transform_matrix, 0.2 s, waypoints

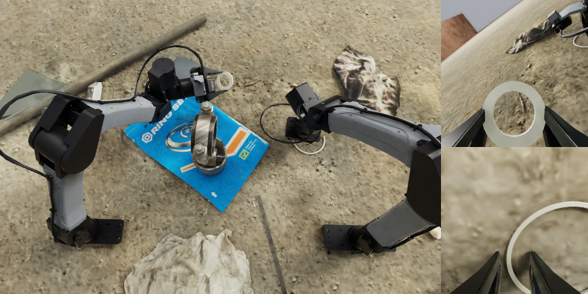R 322 -244 14, 15 -4 -99, -16 -99 2, 30. L 454 10 126, 31 -94 -15, -84 -20 -51, 55. Camera 54 -4 717, 30 2 -95, 2 -100 -2
right matrix: 0.976 -0.157 0.151 0.322 -0.153 -0.988 -0.039 -0.244 0.155 0.015 -0.988 0.014; gripper: 0.030
left matrix: -0.446 -0.839 0.313 0.454 -0.287 -0.197 -0.937 0.010 0.848 -0.508 -0.153 0.126; gripper: 0.055

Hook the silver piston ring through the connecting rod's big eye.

right matrix: 0.978 -0.141 0.153 0.320 -0.137 -0.990 -0.036 -0.240 0.157 0.014 -0.988 0.011; gripper: 0.000
left matrix: -0.443 -0.842 0.308 0.453 -0.281 -0.196 -0.939 0.010 0.852 -0.502 -0.150 0.126; gripper: 0.014
